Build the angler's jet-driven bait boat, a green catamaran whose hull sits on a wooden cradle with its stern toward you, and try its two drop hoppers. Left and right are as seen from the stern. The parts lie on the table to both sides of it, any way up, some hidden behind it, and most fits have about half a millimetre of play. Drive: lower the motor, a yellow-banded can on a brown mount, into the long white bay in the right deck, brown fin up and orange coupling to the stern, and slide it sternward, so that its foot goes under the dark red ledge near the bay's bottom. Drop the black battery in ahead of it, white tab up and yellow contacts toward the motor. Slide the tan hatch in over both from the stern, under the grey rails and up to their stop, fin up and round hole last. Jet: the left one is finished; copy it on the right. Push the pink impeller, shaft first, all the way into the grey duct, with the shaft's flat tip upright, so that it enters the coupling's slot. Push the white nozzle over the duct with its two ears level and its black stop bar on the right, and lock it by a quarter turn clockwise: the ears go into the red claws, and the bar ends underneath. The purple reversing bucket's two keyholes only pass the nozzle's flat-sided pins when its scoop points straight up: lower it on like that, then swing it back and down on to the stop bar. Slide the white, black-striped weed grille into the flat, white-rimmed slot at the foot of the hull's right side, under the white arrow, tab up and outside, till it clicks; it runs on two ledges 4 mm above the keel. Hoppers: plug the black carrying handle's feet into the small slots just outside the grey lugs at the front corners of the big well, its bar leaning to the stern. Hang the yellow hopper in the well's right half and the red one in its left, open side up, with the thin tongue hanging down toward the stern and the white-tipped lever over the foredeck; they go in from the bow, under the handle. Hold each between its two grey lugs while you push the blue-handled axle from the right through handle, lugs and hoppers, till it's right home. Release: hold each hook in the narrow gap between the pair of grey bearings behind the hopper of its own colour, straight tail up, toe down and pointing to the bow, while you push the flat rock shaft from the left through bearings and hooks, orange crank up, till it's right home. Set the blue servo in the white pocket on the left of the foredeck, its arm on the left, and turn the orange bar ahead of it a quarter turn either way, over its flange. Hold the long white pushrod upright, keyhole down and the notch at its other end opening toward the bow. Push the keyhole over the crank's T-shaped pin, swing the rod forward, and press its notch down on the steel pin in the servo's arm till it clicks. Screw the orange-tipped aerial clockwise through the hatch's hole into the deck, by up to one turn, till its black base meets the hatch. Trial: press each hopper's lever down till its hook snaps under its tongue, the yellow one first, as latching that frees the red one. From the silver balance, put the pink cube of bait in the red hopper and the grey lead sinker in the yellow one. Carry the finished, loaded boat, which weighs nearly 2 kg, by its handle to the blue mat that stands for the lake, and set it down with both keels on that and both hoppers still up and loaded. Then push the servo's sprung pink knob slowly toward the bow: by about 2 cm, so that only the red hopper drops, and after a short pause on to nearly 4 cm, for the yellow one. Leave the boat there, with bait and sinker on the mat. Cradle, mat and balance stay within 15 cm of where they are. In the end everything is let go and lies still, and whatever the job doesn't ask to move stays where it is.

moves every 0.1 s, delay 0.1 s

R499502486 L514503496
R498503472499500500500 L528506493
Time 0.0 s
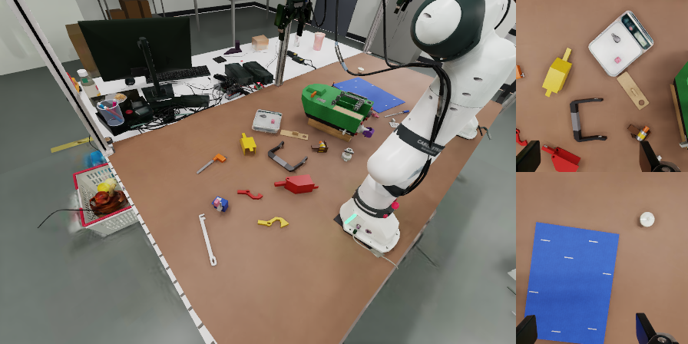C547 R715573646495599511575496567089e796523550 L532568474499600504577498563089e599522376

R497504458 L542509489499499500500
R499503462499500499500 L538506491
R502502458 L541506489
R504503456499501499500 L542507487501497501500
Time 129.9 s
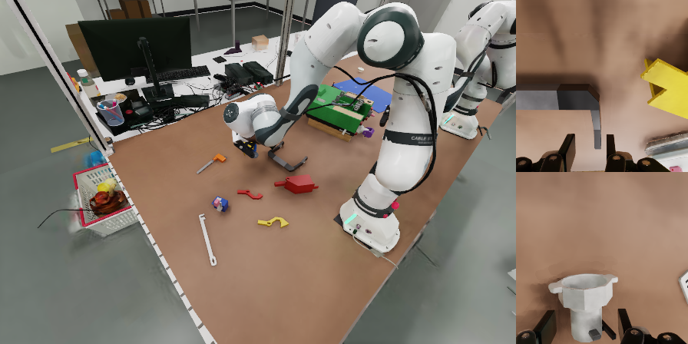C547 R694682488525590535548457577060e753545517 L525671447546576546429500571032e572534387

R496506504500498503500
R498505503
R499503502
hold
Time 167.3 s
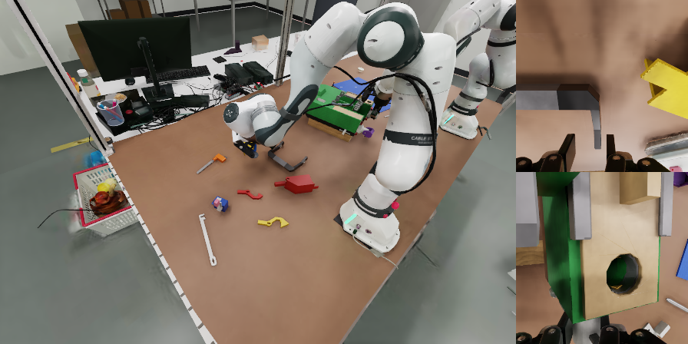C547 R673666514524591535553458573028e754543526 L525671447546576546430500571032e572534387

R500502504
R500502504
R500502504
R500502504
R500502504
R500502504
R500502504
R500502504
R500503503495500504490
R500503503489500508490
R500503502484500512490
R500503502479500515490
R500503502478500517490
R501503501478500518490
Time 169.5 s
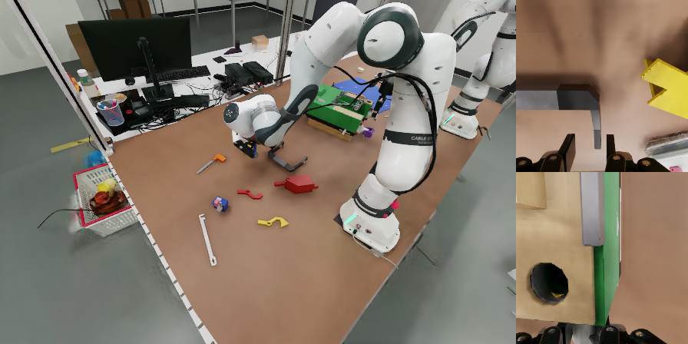C547 R673666514488597480557524579028e771530538 L525671447546576546429500571032e572534387

R501503499482501516490
R501503499482501516490
R501502498482501515490
R501502498482502515490
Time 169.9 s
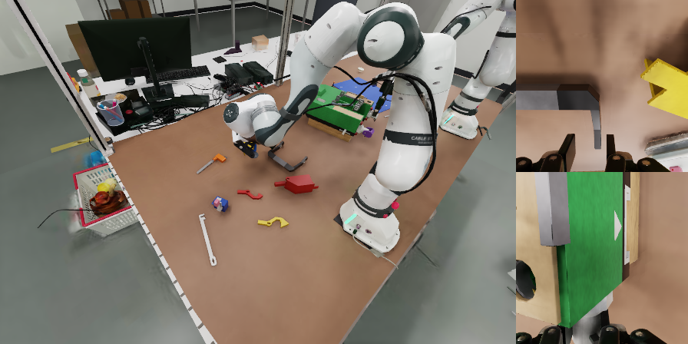C547 R672666514473588460551548572028e773530545 L525671447546576546429500571032e572534387

R501502498482502515490
R501502498482502514490
R501502498482501514490
R501501497481501514490
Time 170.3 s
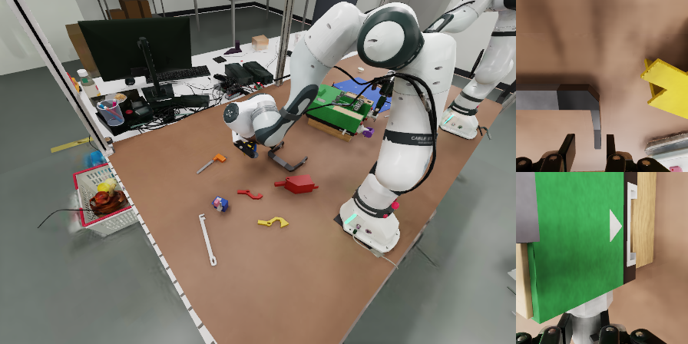C547 R672666514461574445543567560028e773533557 L525671447546576546429500571032e572534387

R501501497481501514490
R501501497482501513490
R501501497483501512490
R501501497484501511490
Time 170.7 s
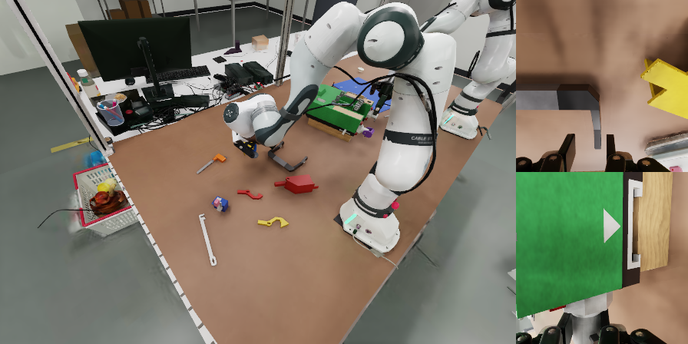C547 R672666513452556433532583546028e773539570 L525671447546576546429500571032e572534387

R501501497484502511490
R501501497484502511490
R501501497488502507490
R501501497493502504490
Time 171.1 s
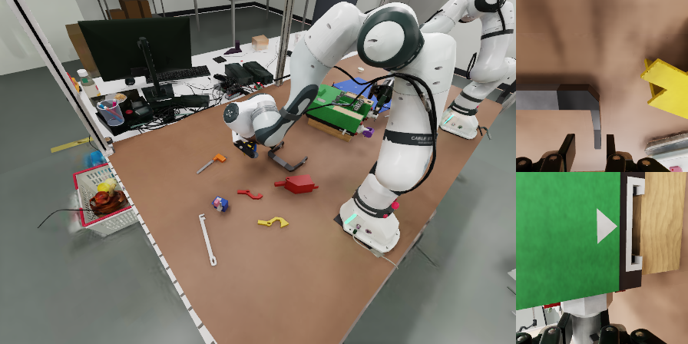C547 R672666513447540425522592533028e773546581 L525671447546576546429500571032e572534387

R501501497497502501490
R501501498
R501501498
R501501498
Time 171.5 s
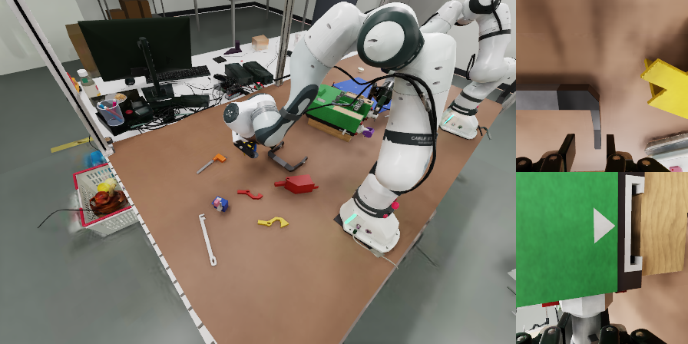C547 R672666513445535424519594529028e773549585 L525671447546576546429500571032e572534387

R501501498
R501501498
R501501498
R501501498
R501501498
R501501498
R501501498
R501501498500501499520
R501501498500501499520
R501501498500501499520
R501501498500501499513
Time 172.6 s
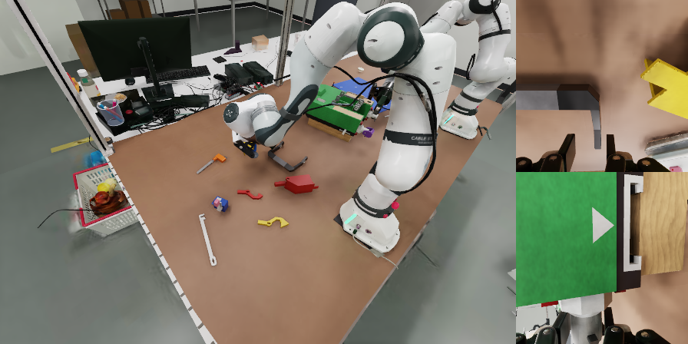C547 R672666513445535424520594528040e773549585 L525671447546576546430500571032e572534387

hold
hold
hold
hold
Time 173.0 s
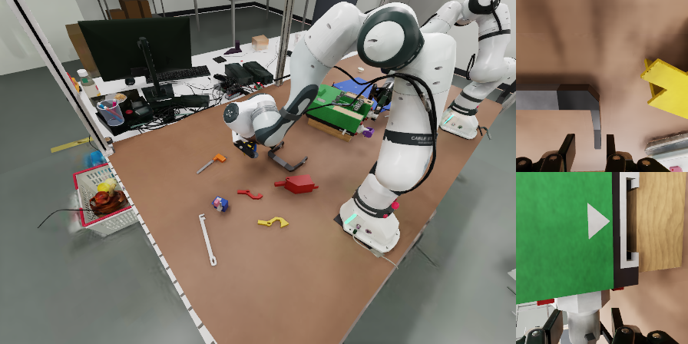C547 R673666513445535424521594528048e773549585 L525671447546576546430500571032e572534387

R500498501
R500498500
R500498500
R500498500
R507493511
R515489521
R522485529499501498507
R529481533497501496507
R530481536493504490506
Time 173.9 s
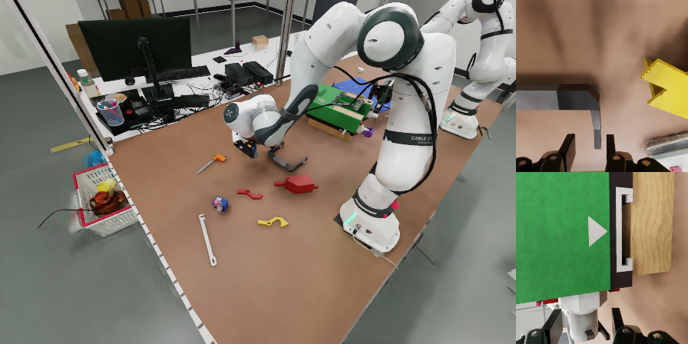C547 R674665518443536426521593529052e776546584 L525671447546576546430500571032e572534387

R530482538491506485500
R527485540489508481500
R524487542488509479500
R519491529490505484500
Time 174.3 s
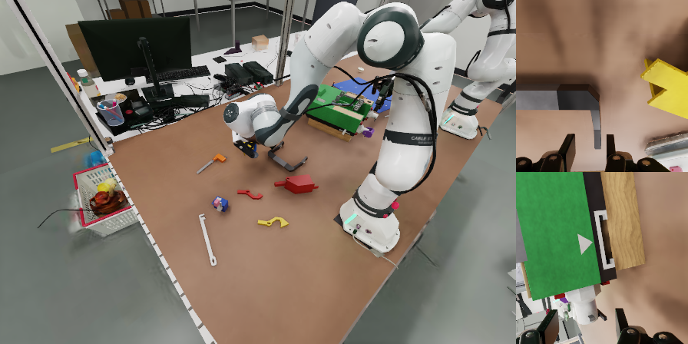C547 R680661531441538428535592520055e784540580 L525671447546576546430500571032e572534387

R517493530490506484500
R516494532488507483500
R513495525490505486500
R512495531489507486500
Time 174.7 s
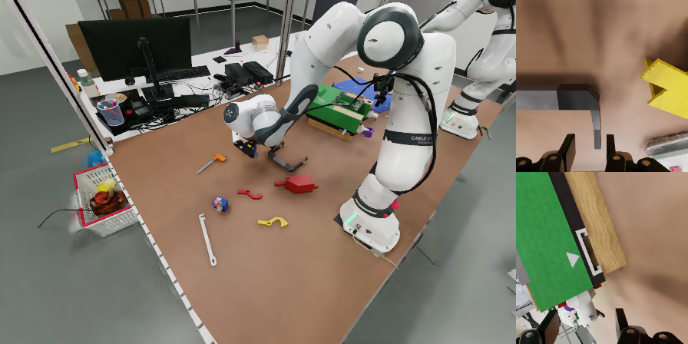C547 R683660542442542430550586509055e787536577 L525671447546576546429500571032e572534387

R510495536488509484500
R508495528490506487500
R507495533489507486500
R507495536487509484500
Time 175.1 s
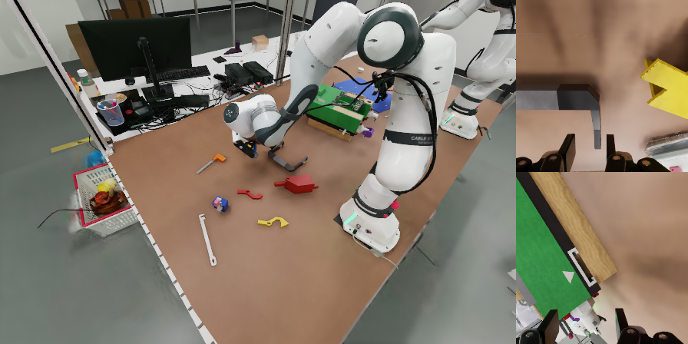C547 R684660551441545433562579498055e789535576 L525671447546576546430500571032e572534387

R507497542486511482500
R506498546485512481500
R506499546485513481500
R505500545484513481500
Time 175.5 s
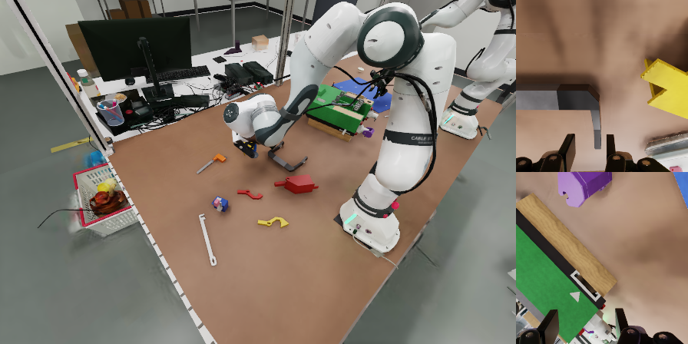C547 R685660564440548436573566482055e790535576 L525671447546576546430500571032e572534387

R503502542484513481500
R502504540483513481500
R500507537483513481500
R498510535483514481500
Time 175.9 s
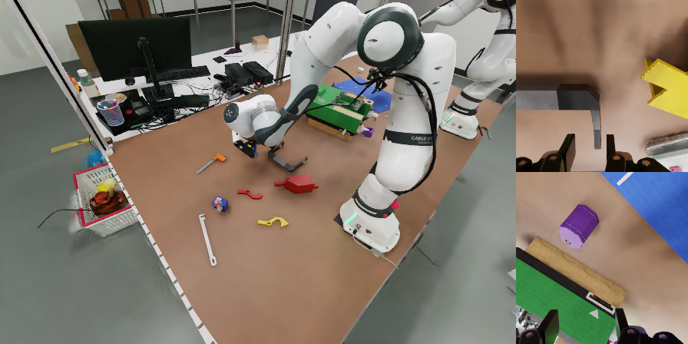C547 R685659579439551440578549462055e791535577 L525671447546576546429500571032e572534387

R496514532483514481500
R495516529483514482500
R496516520486510486500
R495519516487509487500
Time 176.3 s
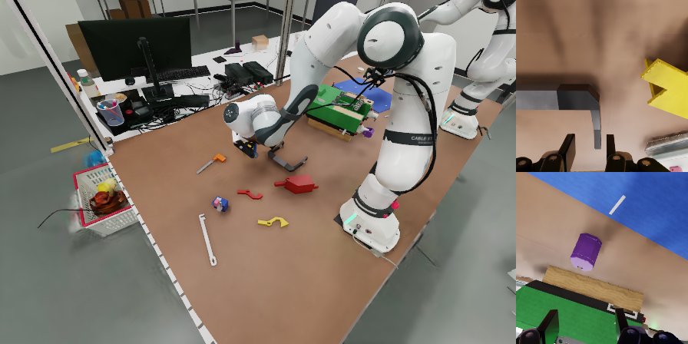C547 R684660589438554443578531445055e790537579 L525671447546576546429500571032e572534387

R495520513488509487500
R495521512489509487500
R495522508490508488500
R495522505491507489500
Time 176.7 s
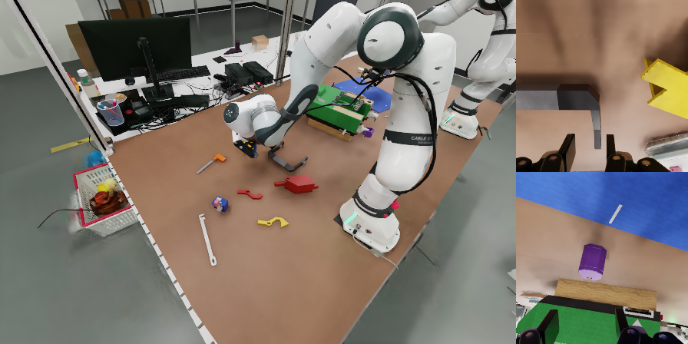C547 R681661592438555444574518435055e788539581 L525671447546576546429500571032e572534387

R495522502492506490500
R496521501492506491500
R496521501492506491500
R496520501493506492500
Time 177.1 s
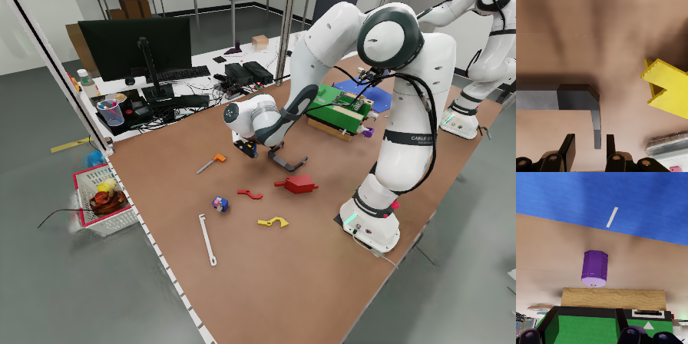C547 R679664593439557445571509430055e786540582 L525671447546576546429500571032e572534387

R498518502494504494500
R499515502495503496500
R501514502496502497500
R502513502496502497500
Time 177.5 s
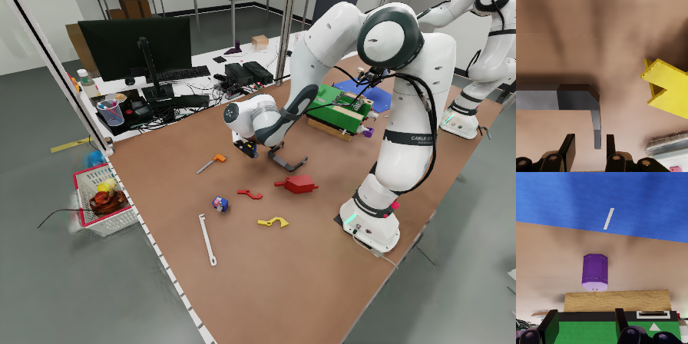C547 R678665592439558446569504428055e785541583 L525671447546576546429500571032e572534387

R502513502496501497500
R501513502497501497500
R501511501497501498500
R501509500
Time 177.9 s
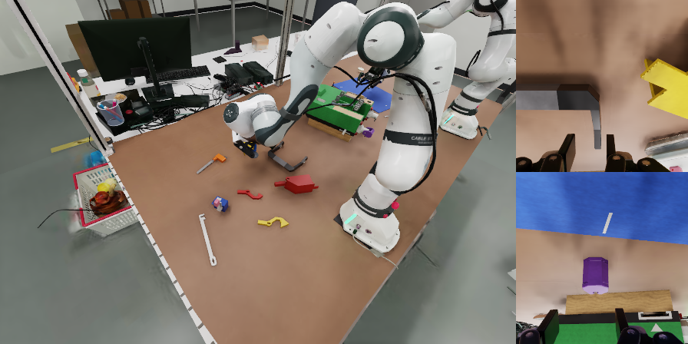C547 R678667593439557445568502426055e785542584 L525671447546576546429500571032e572534387

R501505500
R501502500
hold
R501498500
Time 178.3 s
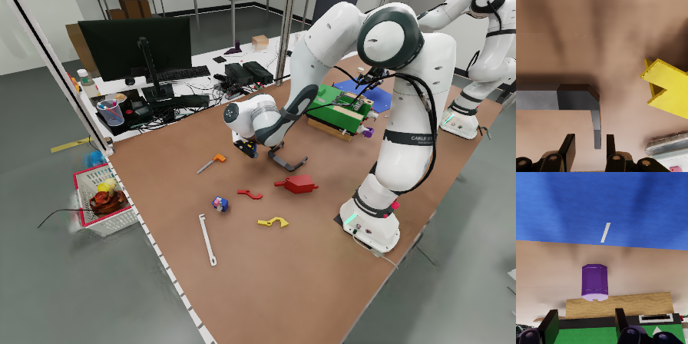C547 R678669593439557445567500426055e784544585 L525671447546576546429500571032e572534387

R501498500
R501498499
R501498499
R501498499
R501498499
R501498499
R501498499
R495505491
R488512483501501500500
R483518478
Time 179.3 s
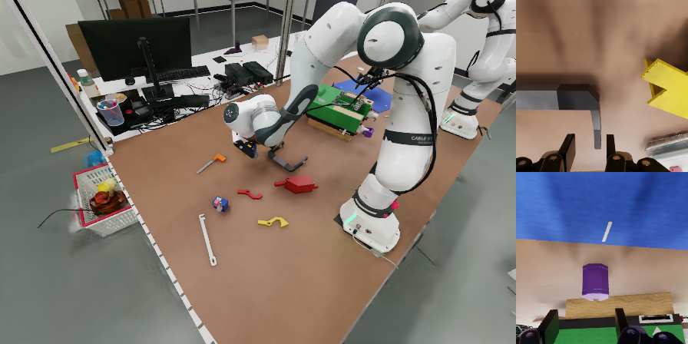C547 R678669593440557445568500426055e784544585 L525671447546576546429500571032e572534387

R481520477
R482520480499502502500
R485519486499502502500
R487516491499502503500
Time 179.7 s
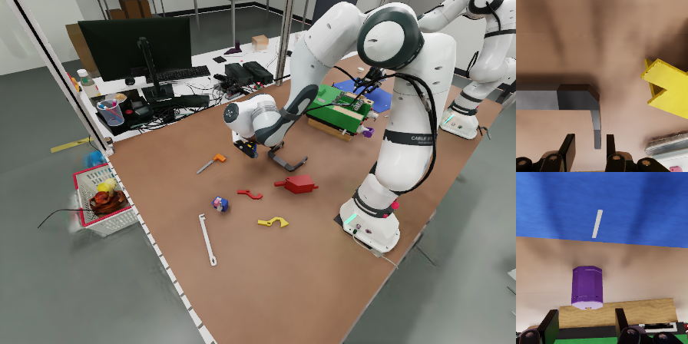C547 R673673586441559445568499426055e780545585 L525671447546576546429500571032e572534387

R488513494499502503500
R487510497499502504500
R487509497500502504500
R487509497500502503500
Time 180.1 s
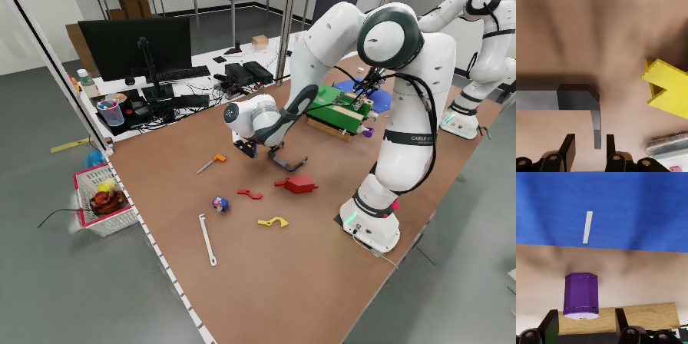C547 R672676583441559445567499426055e779547586 L525671447546576546429500571032e572534387

R487510497500501503500
R487509497500501503500
R489508499499501503500
R491506500499502503500
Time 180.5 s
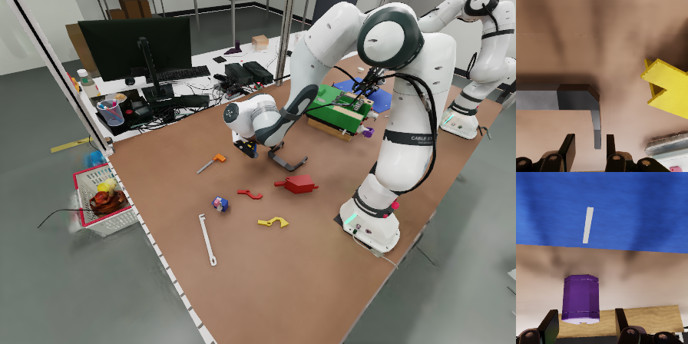C547 R670678582441559446567499426055e777548586 L525671447546576546429500571032e572534387

R492505501499502503500
R493505502499502503500
R493504502500501503500
R493504501500501503500
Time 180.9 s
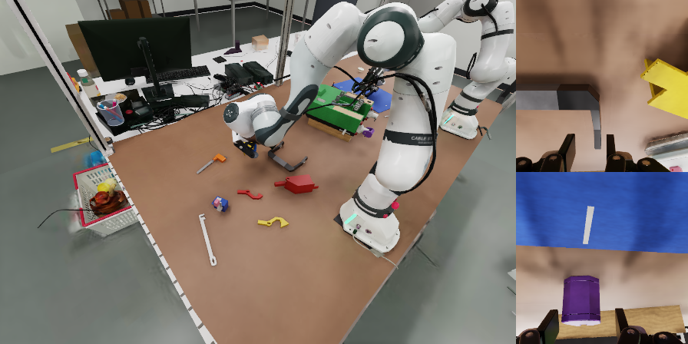C547 R670678582440559446567499426055e777549587 L525671447546576546429500571032e572534387

R494504501500501503500
R496503500
R498502500
hold
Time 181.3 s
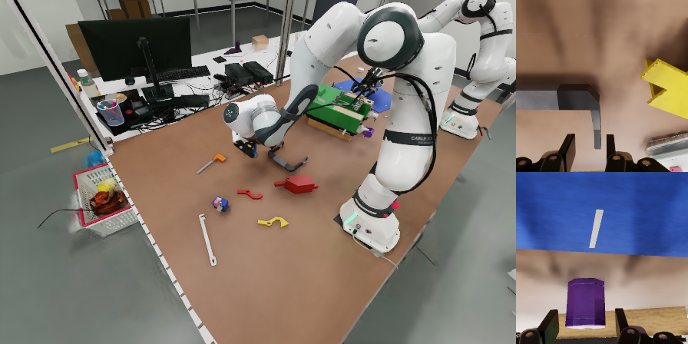C547 R668679582439558446566500425055e776550588 L525671447546576546429500571032e572534387

hold
R501498501
R501498500
R502499500
R502499500
R502499500
R502499500
R502499500
R502499499
R502499499
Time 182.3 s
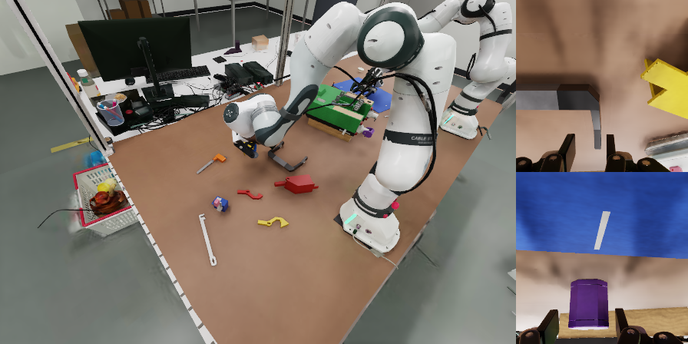C547 R668679582438557446566501425055e776551589 L525671447546576546429500571032e572534387

R502499499
R502499499500500500460
R502499499500500500460
R503486498500499500460
R504473499501499500460
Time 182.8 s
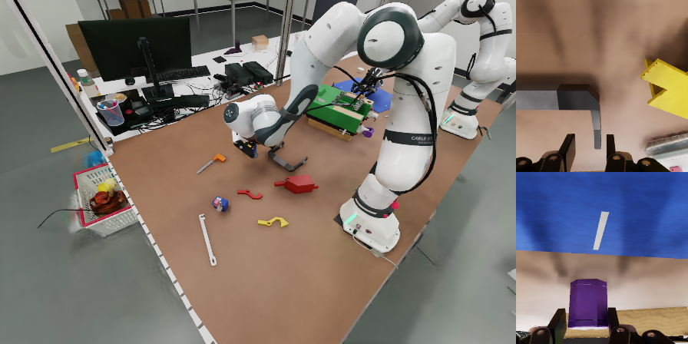C547 R668679582438557446566501425039e777550588 L525671447546576546429500571032e572534387

R512467496506494504465
R520466493510490506465
R527469488514486509465
R530473485516484510490
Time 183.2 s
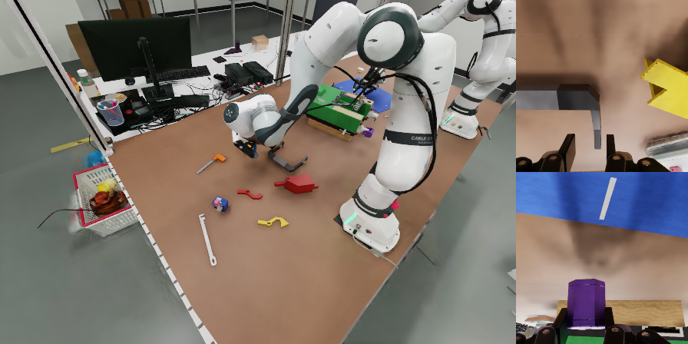C547 R669673582438558447568507427035e779546585 L525671447546576546429500571032e572534387

R529476482517482510490
R527477480517482510490
R524478479517482510490
R522478478517482511490
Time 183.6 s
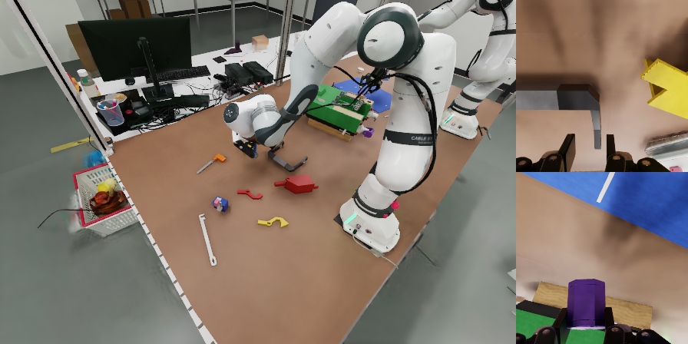C547 R676667578440560447577526442035e783539579 L525671447546576546429500571032e572534387

R520478478516482511490
R518478478516482511490
R516478478516482511490
R515478478516481512490
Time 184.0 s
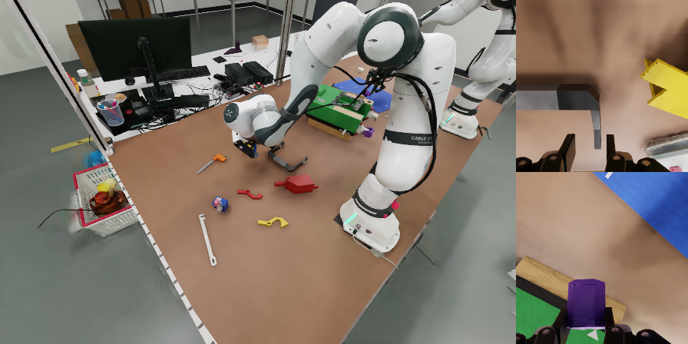C547 R682662572443563447582545465035e787532570 L525671447546576546429500571032e572534387

R513478478516481512490
R513479478516481512490
R512479477516481512490
R511480477516481512490
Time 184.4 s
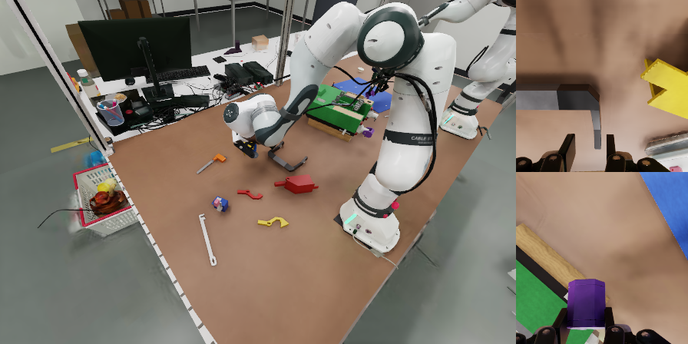C547 R685658565445565447580558489035e789528561 L525671447546576546429500571032e572534387

R510480477516481512490
R509480477516481512490
R507481476516481511490
R506481476516481511490
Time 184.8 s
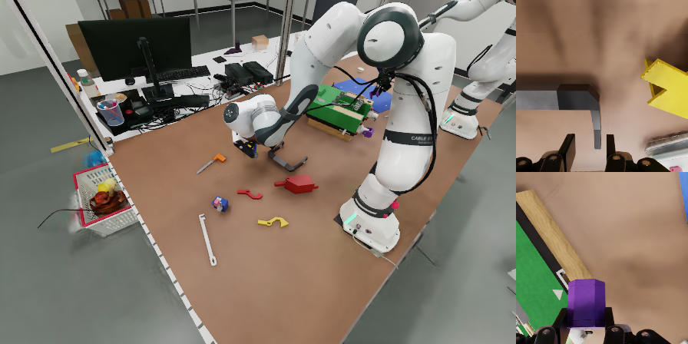C547 R688655559448567448573567513035e790524551 L525671447546576546429500571032e572534387

R505481475516480512490
R504481474516480512490
R503482474516480512490
R502482473516479512490
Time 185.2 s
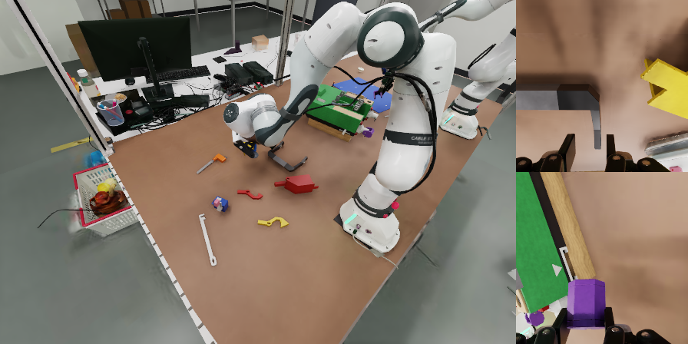C547 R690652552450570449560571537035e792522540 L525671447546576546429500571032e572534387

R501482473515479512490
R501483473515479512490
R500483474515479512490
R499484473515479512490
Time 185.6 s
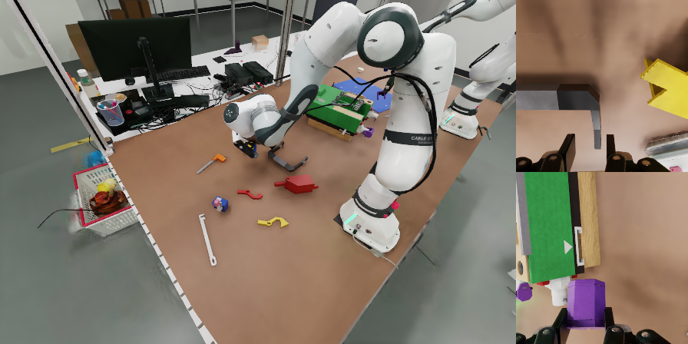C547 R692649546452572449543569558035e795522531 L525671447546576546429500571032e572534387

R498484473514478512490
R497484473514478512490
R497485473514478512490
R496486473513478512490
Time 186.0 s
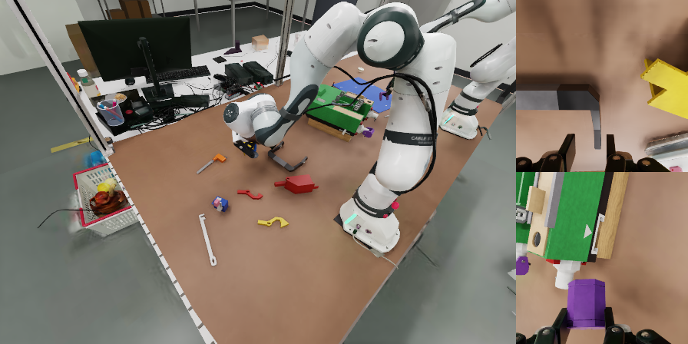C547 R692648540455574450524564573035e797522524 L525671447546576546429500571032e572534387

R495486473513478512490
R494487473513478512490
R493488474513477512490
R492489474513477512490
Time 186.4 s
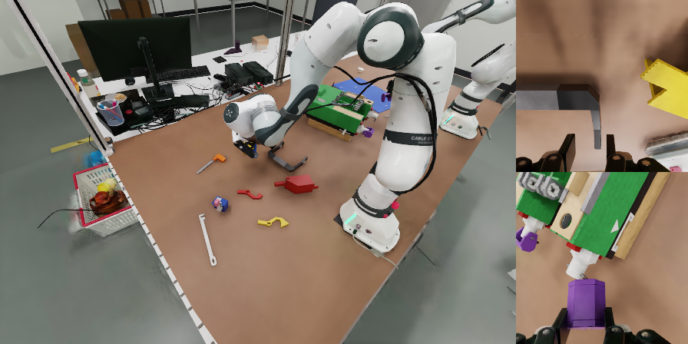C547 R692646533457576451498554584035e800522518 L525671447546576546429500571032e572534387

R491490476513477512490
R489490477513477512490
R487491478514477512490
R484492479514477512490
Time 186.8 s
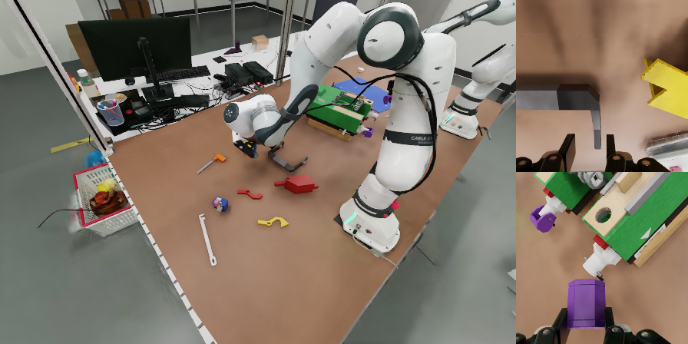C547 R692645526460577451474542587035e802523515 L525671447546576546429500571032e572534387

R482492479514477512490
R481493480513476511490
R479495481513476511490
R476497482512475511490
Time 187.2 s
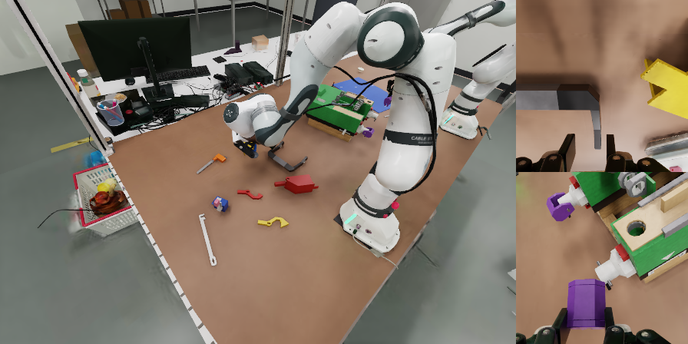C547 R690645521462580453452526584035e802523514 L525671447546576546429500571032e572534387

R473500482511475511490
R470502483510475511490
R468504486508477510490
R467504488506479509490
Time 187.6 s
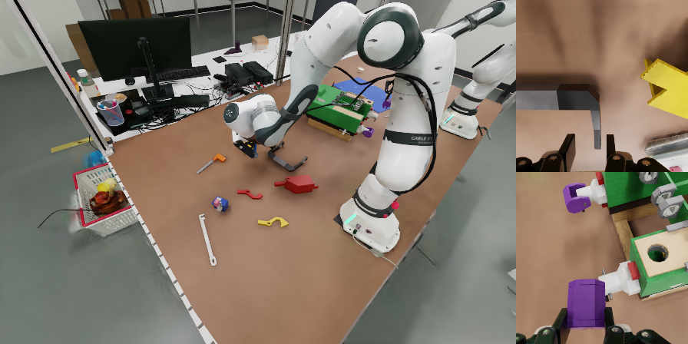C547 R686647518465583456432510573035e799523517 L525671447546576546429500571032e572534387

R468503490504482508490
R473500492501488506490
R477500493499492505490
R480501495499494504490
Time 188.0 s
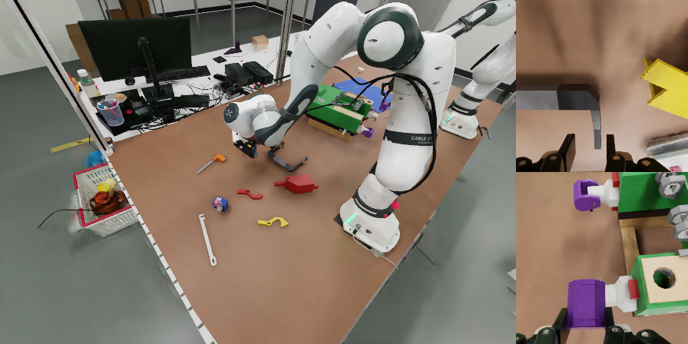C547 R682650517467583456422502563035e793522526 L525671447546576546429500571032e572534387

R482502495499495504490
R482502495500495503490
R483502495500495503490
R483501495499496503490
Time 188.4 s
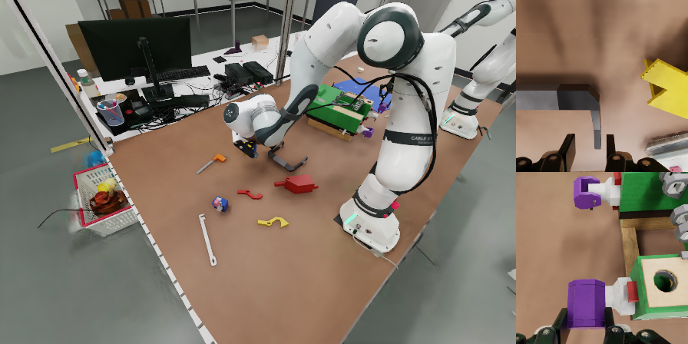C547 R681653517467583456420501560035e790523532 L525671447546576546429500571032e572534387

R483498495499497503490
R484496495499497503490
R484494495499497503490
R485493495499497502490
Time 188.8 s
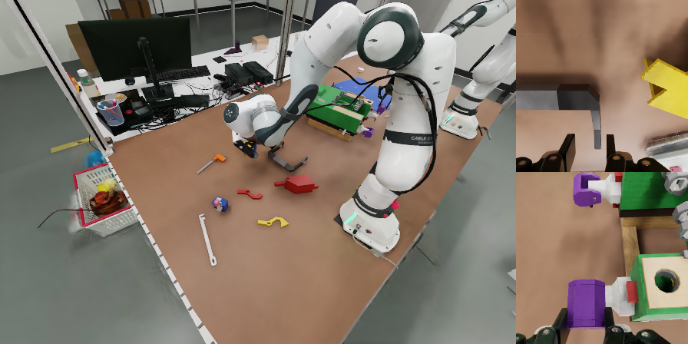C547 R680654517467583455420500560035e788523535 L525671447546576546429500571032e572534387

R485493495499498502490
R486493495499498502490
R488494496
R492496497
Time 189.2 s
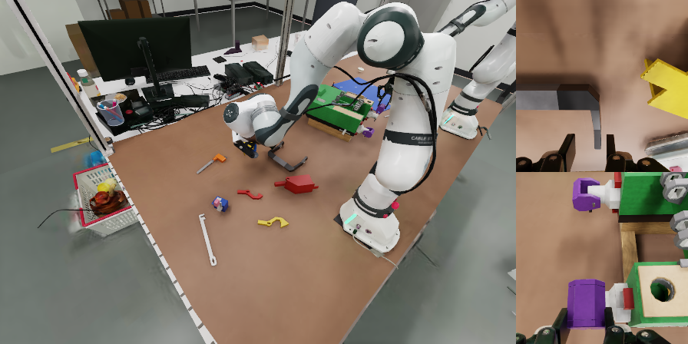C547 R678653516467583454419499558035e787523536 L525671447546576546429500571032e572534387

R496499498
hold
hold
hold
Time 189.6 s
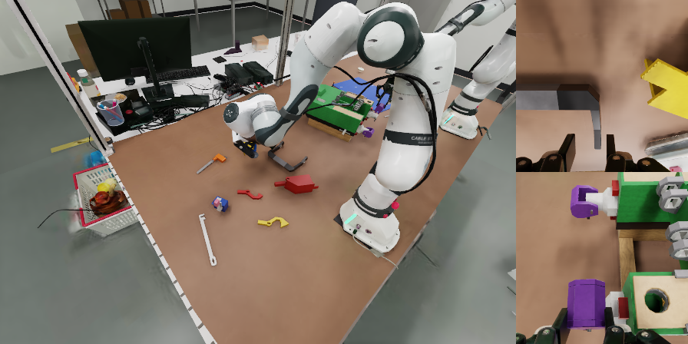C547 R676653515466582453418499557035e786524538 L525671447546576546429500571032e572534387

hold
hold
hold
hold
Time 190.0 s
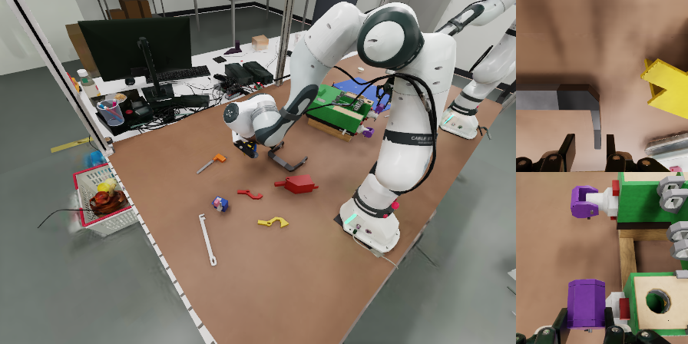C547 R676653515467582453418500558035e786524538 L525671447546576546429500571032e572534387

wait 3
R501502500
R500505499
R500506499
R501509498
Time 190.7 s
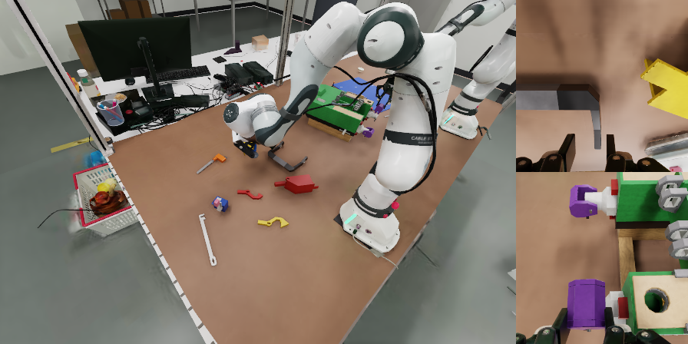C547 R676653515466582454419499558035e786524538 L525671447546576546429500571032e572534387

R501511498
R501510499
R501508499
R501506499
